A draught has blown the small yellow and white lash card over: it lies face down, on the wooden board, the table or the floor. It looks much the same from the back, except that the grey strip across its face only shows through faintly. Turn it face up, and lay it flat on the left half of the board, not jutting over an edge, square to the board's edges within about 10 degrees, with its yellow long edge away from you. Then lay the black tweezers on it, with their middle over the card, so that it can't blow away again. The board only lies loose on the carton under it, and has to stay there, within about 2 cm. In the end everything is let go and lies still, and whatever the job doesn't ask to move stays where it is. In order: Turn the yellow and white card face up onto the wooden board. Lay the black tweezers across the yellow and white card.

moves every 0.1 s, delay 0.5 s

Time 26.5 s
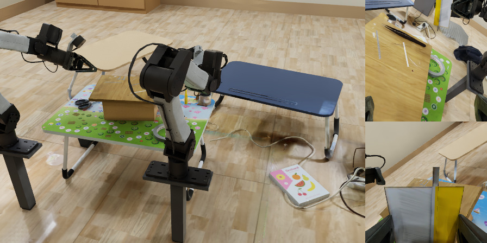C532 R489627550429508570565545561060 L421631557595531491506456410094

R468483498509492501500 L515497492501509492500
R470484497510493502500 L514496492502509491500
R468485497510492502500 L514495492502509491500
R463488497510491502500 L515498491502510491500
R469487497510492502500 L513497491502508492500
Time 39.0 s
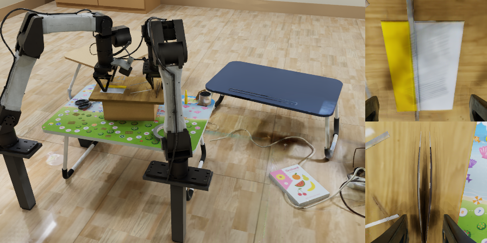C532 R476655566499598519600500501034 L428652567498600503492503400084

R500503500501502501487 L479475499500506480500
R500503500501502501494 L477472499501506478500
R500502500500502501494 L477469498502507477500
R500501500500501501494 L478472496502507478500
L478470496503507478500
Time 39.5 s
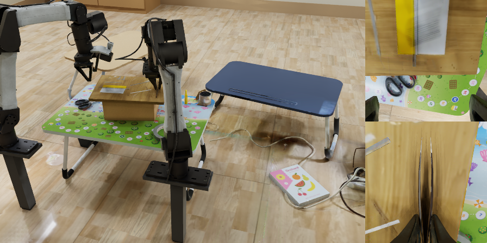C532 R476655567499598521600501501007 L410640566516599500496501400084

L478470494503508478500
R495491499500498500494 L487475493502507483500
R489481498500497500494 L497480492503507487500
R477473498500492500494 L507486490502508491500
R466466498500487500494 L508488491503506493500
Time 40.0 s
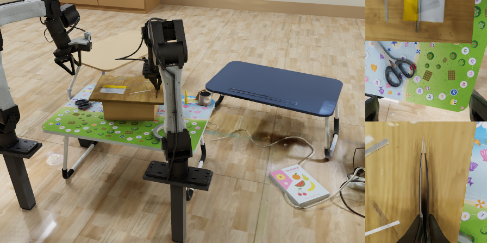C532 R476656567499598521600501499007 L398634568534594499497500400084

R468472497499487499494 L507488493503505494500
R467480494497486498494 L506488494503504494500
R467485492496484498494 L505489495503504495500
R464485492496483497494 L504492496502502496500
R461485493497482498494 L503496498
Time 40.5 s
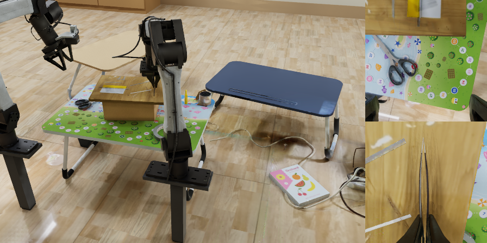C532 R469648567497597524600502506007 L393631568543590498495501400084

R459486493497482498494 L502499499
R461490493497482498494
R461497493497482497494
R465503493497483497494
R469506494498484498494
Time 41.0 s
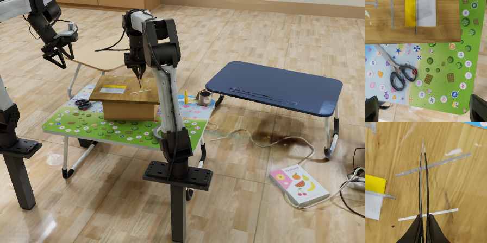C532 R453643567494597523597501524007 L394628566548588499492503400084

R475505495498487498494
R483506497499489499494
R488506499499490499494
R492508499500491500494
R493510500500492500494
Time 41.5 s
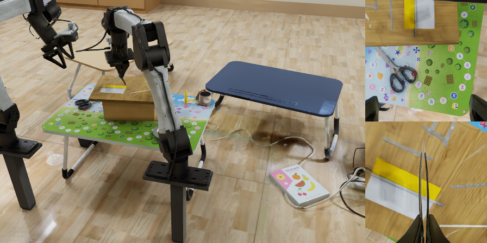C532 R438644566492598520591499542007 L395628566548588499492503400084

R493511499499492500494
R492507500500492500494
R491506501500492500494
R491509500500492500494
R493508499499494500494
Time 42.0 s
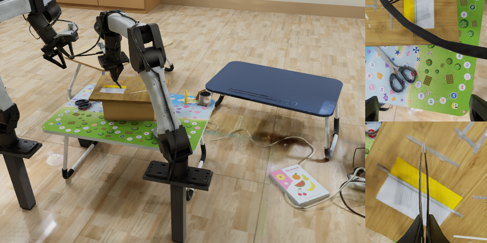C532 R435648565492598518587498549007 L395628566548588498492503400084

R495506499499495500494
R496503499499496500494
R496502499499496500494
R496502498499496500494
R497502498499496500494
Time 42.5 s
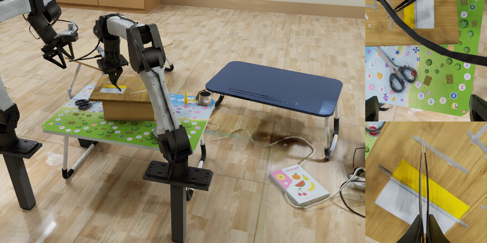C532 R434650565491598519585498553007 L395628566548588499492503400084

R497502498499497500494
R498501499
hold
hold
R500498500
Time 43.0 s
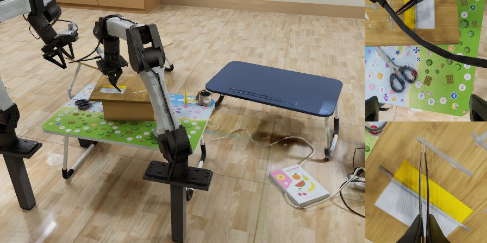C532 R433650565490598519584498555007 L395628566548588499492503400084

R500497500
R500497500
R500497500
R500497500
R500497500
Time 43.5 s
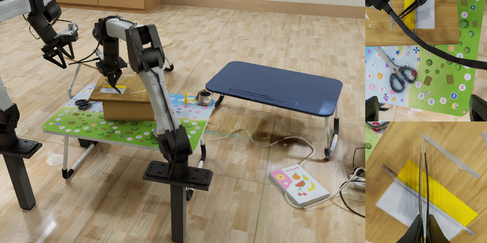C532 R433651565490598517582498557007 L395628566548588499492503400084

R500498501
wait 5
R501502499
R502505499
R502509499
R502511498
R502508500
R501504501
R500501501501500501534
R501500501501500501534
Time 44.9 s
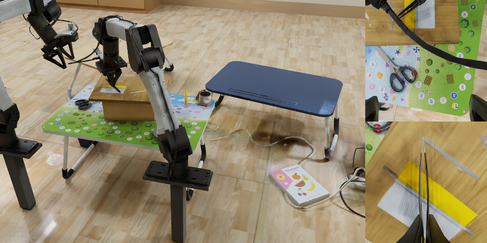C532 R433652565490598517582498557007 L395628566548588499492503400084

R501500500501500500524
hold
hold
hold
R502493499
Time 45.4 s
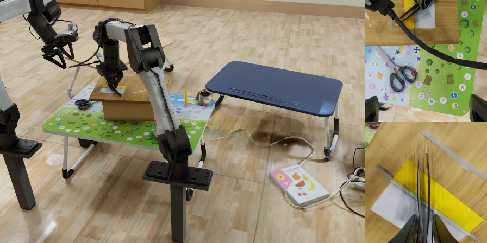C532 R433654565490598517582499557039 L395628566548588499492503400084

R501485500
R501474499
R501465499
R504454494502500502500
R508450487502500501500
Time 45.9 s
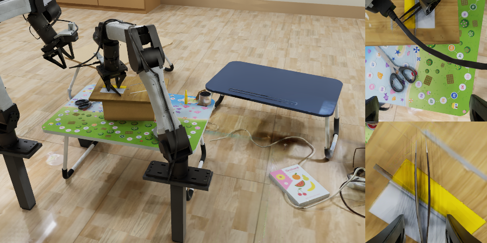C532 R433655565490598516582499557040 L395628566548588499492503400084

R515450477502500501500
R519445470503500502500
R516456475503500502500
R511474483
R505494491
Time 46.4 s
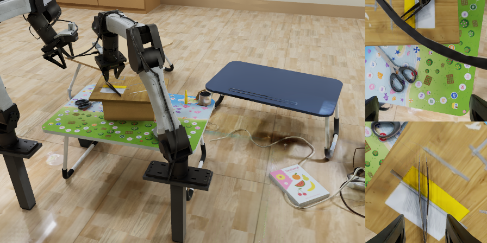C532 R432643566487597521582498557040 L395628566548588499492503400084

R502505495497500498500
R502505496497500498500
R501505497497500498500
R501505497497500498500
R500504499
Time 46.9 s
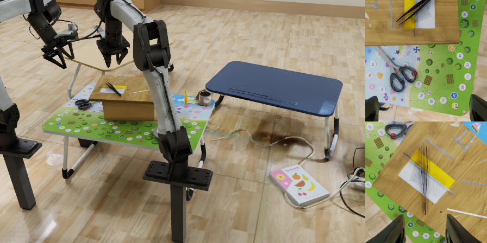C532 R437627559484595526582498556040 L395628566548588499492503400084

R499503501
R498502502
R498499502
R499497502
R499497501
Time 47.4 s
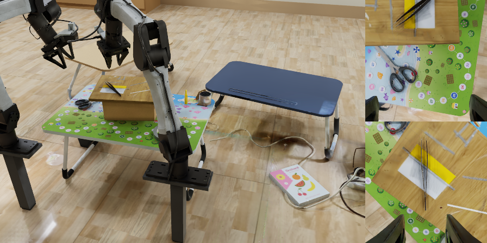C532 R437628558486596523582498557040 L395628566548588499492503400084

R500499501
hold
hold
hold
hold
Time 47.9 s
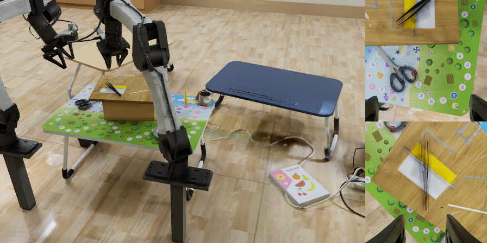C532 R437628558486596523582498557040 L395628566548588499492503400084

hold
hold
hold
hold
hold
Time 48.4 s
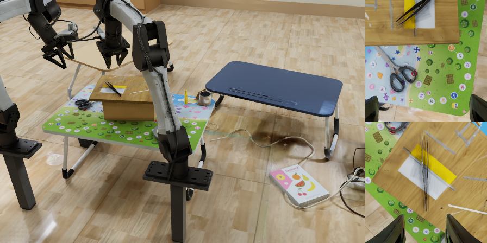C532 R437628558486596523582498557040 L395628566548588499492503400084

hold
hold
hold
hold
hold
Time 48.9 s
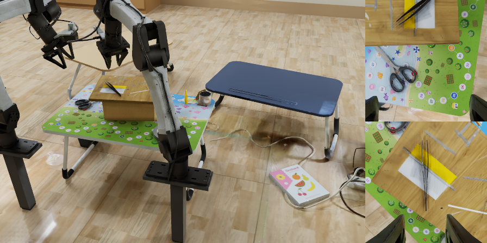C532 R437628558486596523582498557040 L395628566548588499492503400084

done
